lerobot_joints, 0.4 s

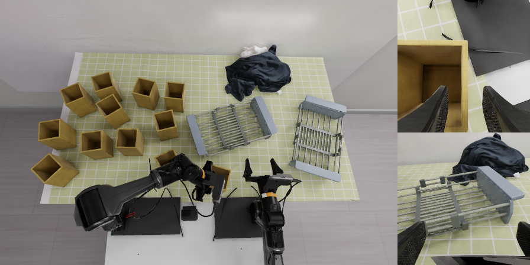R joints -1 -4 4 3 16 2, 182 -294 129, 97 0 -23, -1 -100 -7, 100. L joints -63 93 -72 -28 53 57, 92 -90 149, -17 -46 -87, -95 33 1, 31. Camera 3 0 982, 35 -5 -94, -4 -100 4
{"right_j1.pos": -0.9, "right_j2.pos": -3.6, "right_j3.pos": 4.4, "right_j4.pos": 2.6, "right_j5.pos": 15.9, "right_j6.pos": 2.0, "right_grip.pos": 100, "left_j1.pos": -62.8, "left_j2.pos": 93.4, "left_j3.pos": -71.7, "left_j4.pos": -28.3, "left_j5.pos": 53.2, "left_j6.pos": 56.7, "left_grip.pos": 31}

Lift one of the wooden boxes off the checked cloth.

{"right_j1.pos": -0.9, "right_j2.pos": -3.6, "right_j3.pos": 4.4, "right_j4.pos": 2.6, "right_j5.pos": 15.9, "right_j6.pos": 2.0, "right_grip.pos": 100, "left_j1.pos": -64.2, "left_j2.pos": 95.9, "left_j3.pos": -70.5, "left_j4.pos": -29.3, "left_j5.pos": 49.3, "left_j6.pos": 57.5, "left_grip.pos": 30}
